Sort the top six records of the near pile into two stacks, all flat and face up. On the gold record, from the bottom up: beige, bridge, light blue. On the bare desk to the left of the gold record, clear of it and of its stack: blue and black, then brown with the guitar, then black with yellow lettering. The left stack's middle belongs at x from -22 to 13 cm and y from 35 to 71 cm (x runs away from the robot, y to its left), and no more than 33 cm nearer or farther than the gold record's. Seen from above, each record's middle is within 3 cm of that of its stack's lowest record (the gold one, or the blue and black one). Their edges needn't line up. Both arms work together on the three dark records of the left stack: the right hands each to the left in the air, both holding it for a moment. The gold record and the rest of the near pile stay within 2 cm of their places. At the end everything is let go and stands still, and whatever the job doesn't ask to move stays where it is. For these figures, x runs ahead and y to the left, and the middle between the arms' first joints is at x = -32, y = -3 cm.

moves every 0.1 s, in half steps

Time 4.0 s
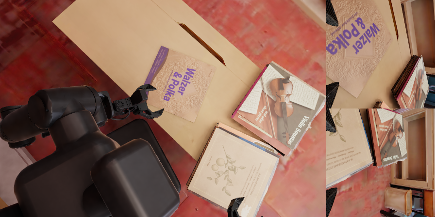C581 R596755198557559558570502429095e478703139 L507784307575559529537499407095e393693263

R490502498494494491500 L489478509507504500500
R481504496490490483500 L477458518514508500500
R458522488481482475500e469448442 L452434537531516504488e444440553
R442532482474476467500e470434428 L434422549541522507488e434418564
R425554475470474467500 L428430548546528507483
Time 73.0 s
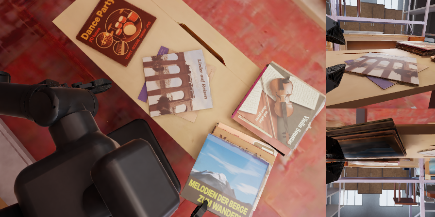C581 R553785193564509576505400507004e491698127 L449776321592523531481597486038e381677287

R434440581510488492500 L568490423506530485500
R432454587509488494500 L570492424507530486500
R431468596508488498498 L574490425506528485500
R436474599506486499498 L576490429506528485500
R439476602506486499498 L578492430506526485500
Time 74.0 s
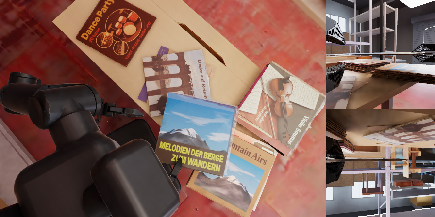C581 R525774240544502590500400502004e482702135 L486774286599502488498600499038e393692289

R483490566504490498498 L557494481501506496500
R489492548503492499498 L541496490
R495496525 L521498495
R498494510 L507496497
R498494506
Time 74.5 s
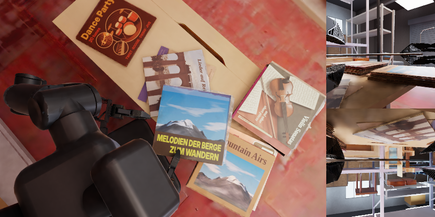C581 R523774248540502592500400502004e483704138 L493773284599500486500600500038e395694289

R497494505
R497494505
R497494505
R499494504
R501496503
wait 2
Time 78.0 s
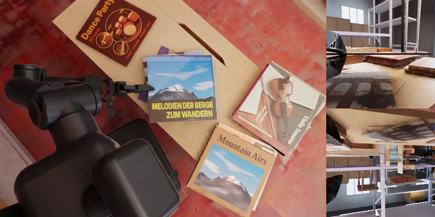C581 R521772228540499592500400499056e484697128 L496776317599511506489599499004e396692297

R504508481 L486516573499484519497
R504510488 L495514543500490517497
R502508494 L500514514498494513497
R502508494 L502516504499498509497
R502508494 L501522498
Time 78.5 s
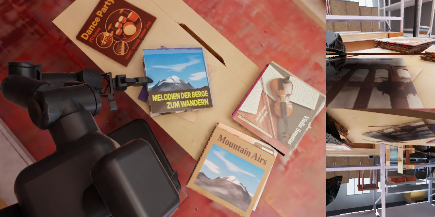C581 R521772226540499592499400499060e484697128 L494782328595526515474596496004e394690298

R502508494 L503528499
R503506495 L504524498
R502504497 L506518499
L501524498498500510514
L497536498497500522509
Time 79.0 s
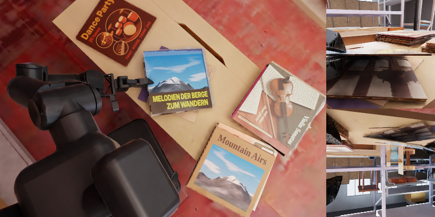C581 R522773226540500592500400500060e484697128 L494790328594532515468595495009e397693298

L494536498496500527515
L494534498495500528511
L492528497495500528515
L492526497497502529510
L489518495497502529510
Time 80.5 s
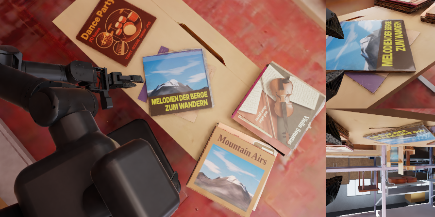C581 R522773226540500592500400500060e484697128 L479784326574567512434575490062e384671303

L480458491500500500517
L487480494498500499511
L494494498499500502505
hold
hold
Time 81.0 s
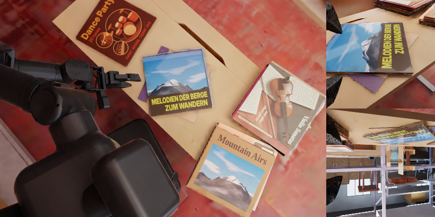C581 R522773226540500592500400500060e484697128 L477781325573567511434574490076e382666303

hold
hold
hold
hold
hold
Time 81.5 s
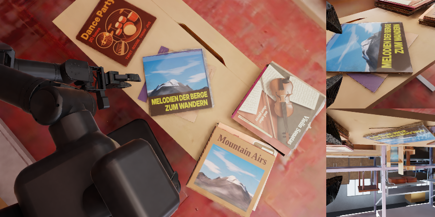C581 R522773226540500592500400500060e484697128 L477781325573567511434574490076e382666303

hold
hold
hold
hold
hold
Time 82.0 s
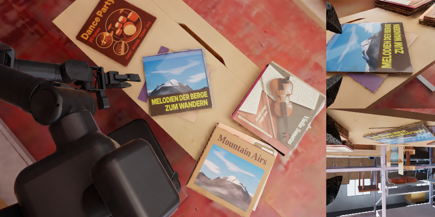C581 R522773226540500592500400500060e484697128 L477781325573567511434574490076e382666303

hold
hold
hold
hold
hold
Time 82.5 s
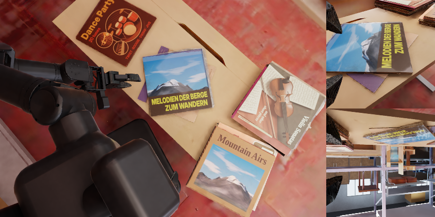C581 R522773226540500592500400500060e484697128 L477781325573567511434574490076e382666303

done
